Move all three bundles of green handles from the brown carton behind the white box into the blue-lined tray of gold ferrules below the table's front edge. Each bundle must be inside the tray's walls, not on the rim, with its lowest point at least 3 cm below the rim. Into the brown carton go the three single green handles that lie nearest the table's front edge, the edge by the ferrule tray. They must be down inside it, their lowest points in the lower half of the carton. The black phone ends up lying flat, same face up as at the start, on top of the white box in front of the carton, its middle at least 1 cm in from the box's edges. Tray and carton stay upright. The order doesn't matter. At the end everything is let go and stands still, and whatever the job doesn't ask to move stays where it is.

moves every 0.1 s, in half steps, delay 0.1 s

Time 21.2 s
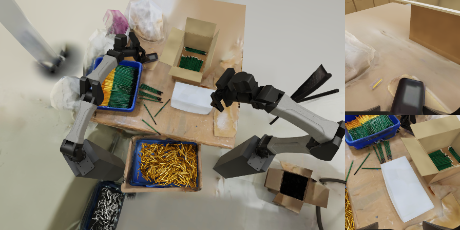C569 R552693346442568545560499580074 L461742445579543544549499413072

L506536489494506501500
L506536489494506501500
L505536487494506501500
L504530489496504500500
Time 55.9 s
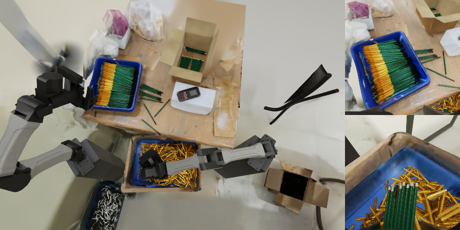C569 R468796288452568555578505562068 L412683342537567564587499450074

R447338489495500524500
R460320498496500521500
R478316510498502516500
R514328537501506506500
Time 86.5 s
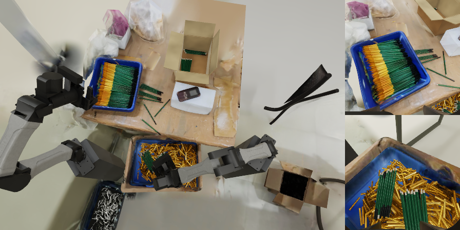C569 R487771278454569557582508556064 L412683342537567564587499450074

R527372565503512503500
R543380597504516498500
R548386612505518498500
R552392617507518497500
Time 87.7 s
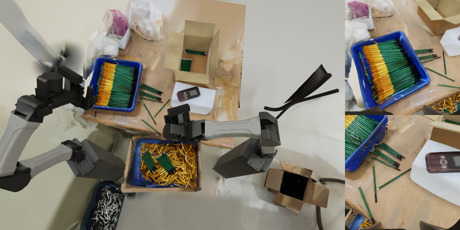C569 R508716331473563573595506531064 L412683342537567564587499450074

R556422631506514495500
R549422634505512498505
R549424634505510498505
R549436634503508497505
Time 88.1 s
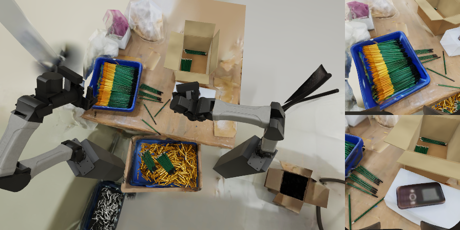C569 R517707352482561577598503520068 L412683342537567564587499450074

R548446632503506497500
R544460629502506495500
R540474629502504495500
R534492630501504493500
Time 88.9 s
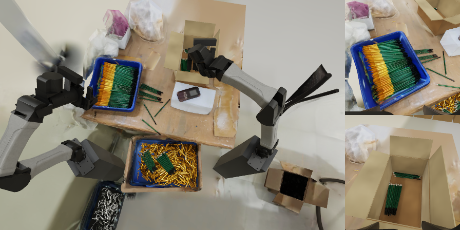C569 R535692399497556583600501503071 L412683342537567564587499450074

R504526557495496494500
R495526533493494494500
R490530517493494494500
R488534508493494494500
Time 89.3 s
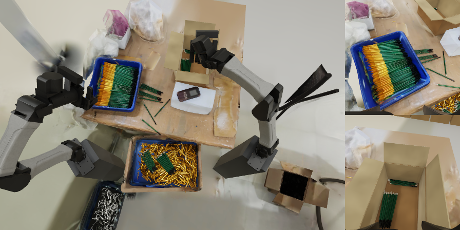C569 R537691405497555583600500503071 L412683342537567564587499450074

R490534507494496496500
R490534507494496496500
R490534507492496497500
R490532507494498496500
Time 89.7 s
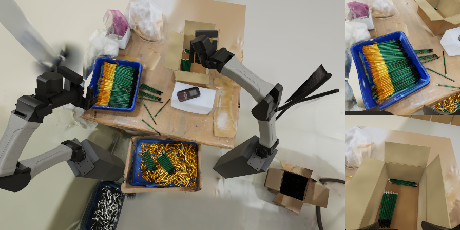C569 R537693406497556583600499504071 L412683342537567564587499450074

R494520505
R499506503
R503492501
R503488501
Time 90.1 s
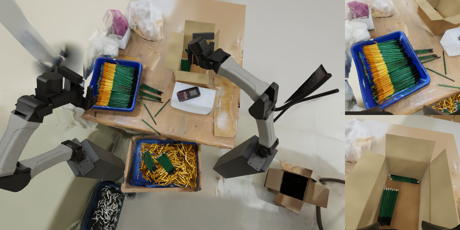C569 R536696406497558581600498505071 L412683342537567564587499450074

R503494501
R502494499
R502496499
hold
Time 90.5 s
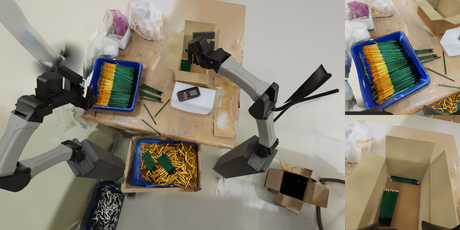C569 R536696406497558581600498505071 L412683342537567564587499450074

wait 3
R495514522496502506500
R490530546492502512500
R484558568486504517500
R484590573480504518500
R479618562476504520496
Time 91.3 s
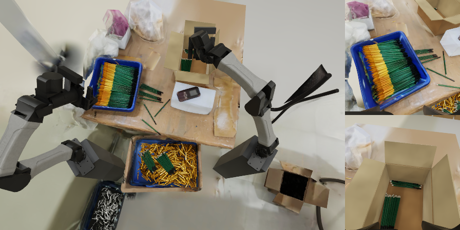C569 R536699416496560580600504502071 L412683342537567564587499450074

R475628548474502520500
R468624521480502518495
R461616502485502515500
R460604485488502512500
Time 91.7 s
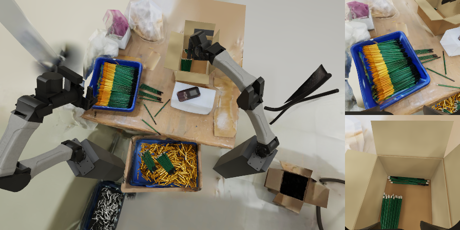C569 R534715424492565575599513499065 L412683342537567564587499450074

R468612473485502507500
R468608468486502504500
R467606466487502501500
R470598472489502500500
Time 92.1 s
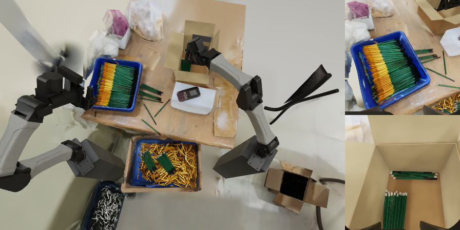C569 R530725423491567574599516497065 L412683342537567564587499450074

R474600476491502500500
R480596480488502497500
R484590483483500497500
R477574484483500497500
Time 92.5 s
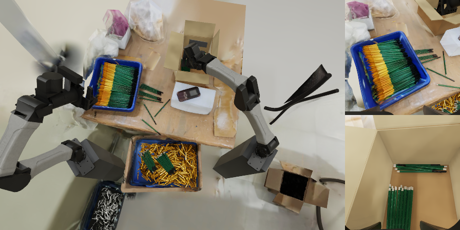C569 R528735421491569572599516497065 L412683342537567564587499450074

R466548489485498500500
R461524491489498505500
R457516493491498509500
R465518489492498506500
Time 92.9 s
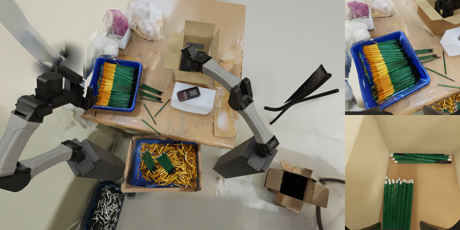C569 R526738421493574567599513496065 L412683342537567564587499450074

R469522490494498507500
R471522489497498508500
R475524487496500506500
R476524486496500506500
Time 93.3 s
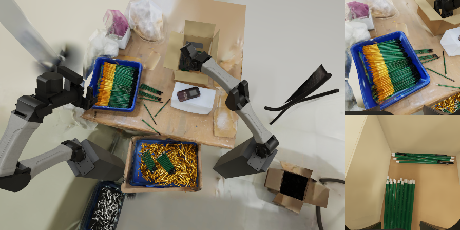C569 R525738422492574566599513496065 L412683342537567564587499450074

R476524485496500506500
R478524486495498504500
R486526484
R489524485
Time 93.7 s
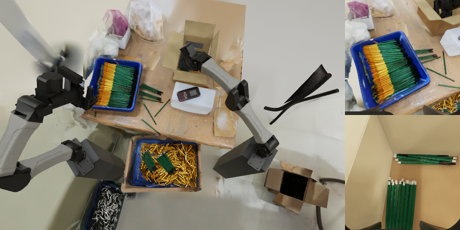C569 R524738422491574567599516495065 L412683342537567564587499450074

R491524484495496498500
R492522486495496498500
R493522485496496495500
R494518487496496495500
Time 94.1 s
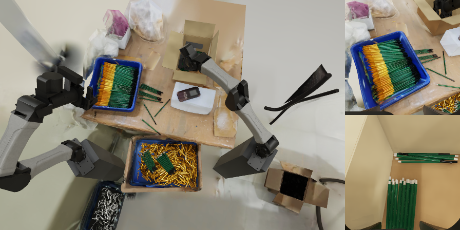C569 R523739422491574567598517494064 L412683342537567564587499450074

R495518489497496497500
R495516489
R497510493
hold
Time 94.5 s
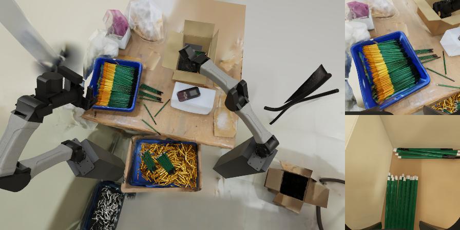C569 R523742420492575565599516495063 L412683342537567564587499450074

R498490501
R498490501
R498492501
R498492501
R498492501
R500492500
R500492500
R500492500
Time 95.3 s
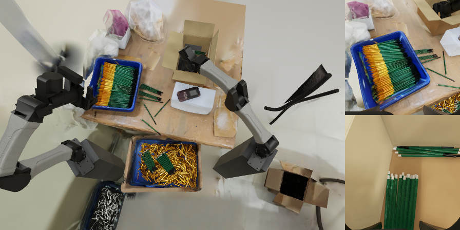C569 R523744420491576565599515495063 L412683342537567564587499450074

R502482504
R500480504
R500480504
R496482506500496504496
R491482509499494507500
R489484509499494507500
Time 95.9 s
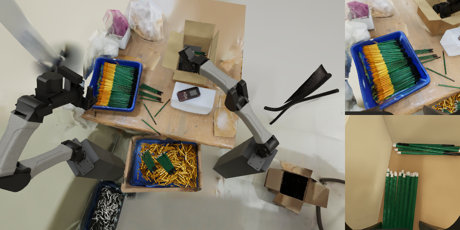C569 R522743418489577563599516497057 L412683342537567564587499450074

R497492519502498505500
R506508519
R509516520
R514524516
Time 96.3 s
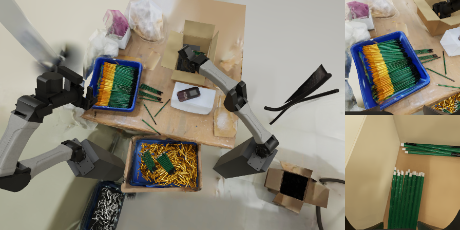C569 R519743419485576563598519500057 L412683342537567564587499450074

R521522513
R523518512500504496500
R523518512500504496500
R523518512500504496500
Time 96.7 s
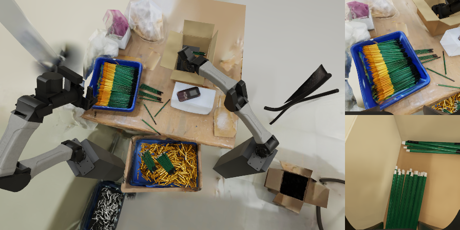C569 R519744419484576563598520500057 L412683342537567564587499450074

R523518512498504496500
R523516512498504495500
R523516512498504495500
R521516513500504496500
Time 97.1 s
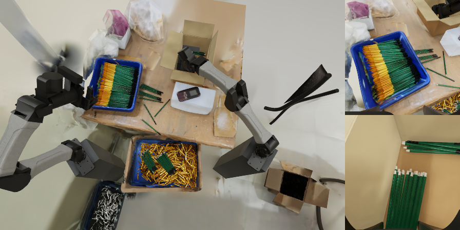C569 R519744419485576563598520500057 L412683342537567564587499450074

R520514515
R521516513
R521516513
R520516511500504496500
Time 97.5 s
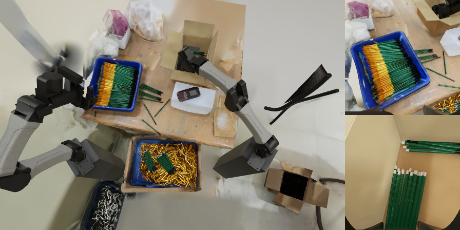C569 R519744419485576563598520500057 L412683342537567564587499450074

R520516511500504496500
R520516511500504496500
R520516511500504496500
R520516511500504496500
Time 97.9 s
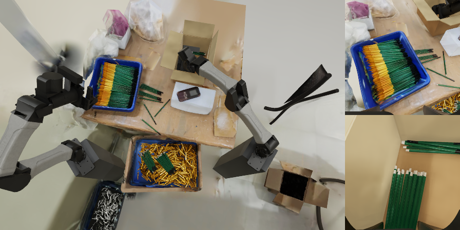C569 R519744419484576563598520500057 L412683342537567564587499450074

R520516511498504496500
R525516513500504491500
R529514516502502486500
R534516518503502483500
R534516522504502481500
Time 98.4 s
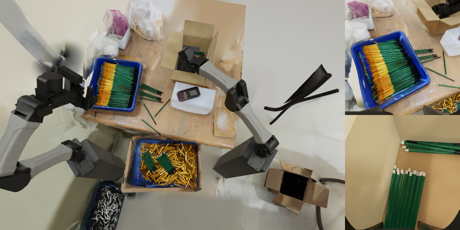C569 R520744419486576563598518501057 L412683342537567564587499450074

R534518522506502480500
R537520525507504482500
R540522522506504480500
R544522520504506481500
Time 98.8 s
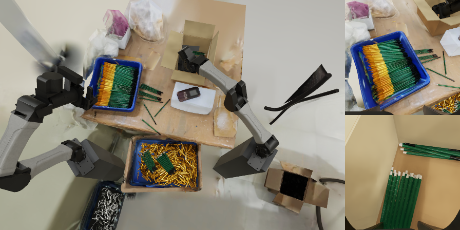C569 R522744420489576564599511504057 L412683342537567564587499450074

R547522521503508483500
R553522520503508481500
R557522520504508479500
R564524520504508479500
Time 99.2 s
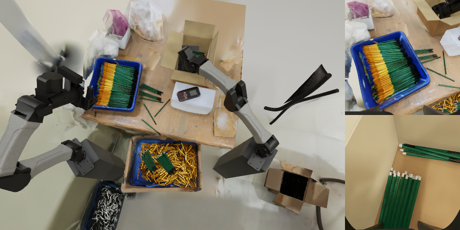C569 R522744420489576564599510504058 L412683342537567564587499450074

R561524519502508479500
R557524516502508479500
R557522516500510480500
R557524516500510480500
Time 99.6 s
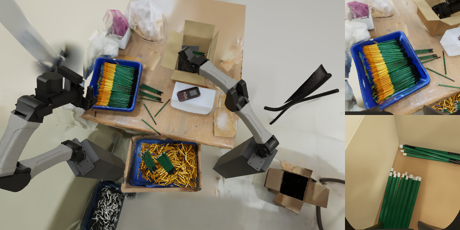C569 R522744420489575565599510505058 L412683342537567564587499450074

R556522517500510480500
R557522516500510480500
R555520515500510480500
R555522515500510480500
R553520516501510482500
R551520517501510482500
R553522516501510482500
R549520517502510484500
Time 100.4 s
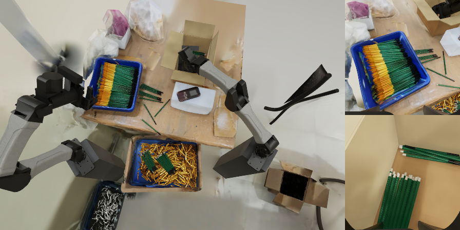C569 R523744420489575566599509506059 L412683342537567564587499450074

R550522515500510485500
R550522513500510485500
R550522513500510485500
R545522513498508486500
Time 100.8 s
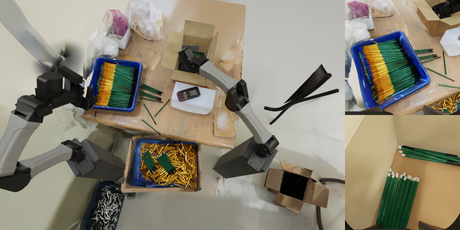C569 R523744420491575566600507505060 L412683342537567564587499450074

R541522513499508487500
R535520515500508489500
R534520513499508492500
R532520514499508492500
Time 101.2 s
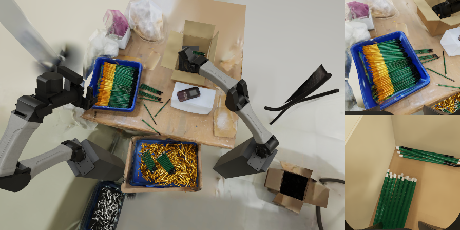C569 R524743420493574566600505505060 L412683342537567564587499450074

R530520513499506494500
R528520514499506494500
R529522511497506493500
R529522511497506493500
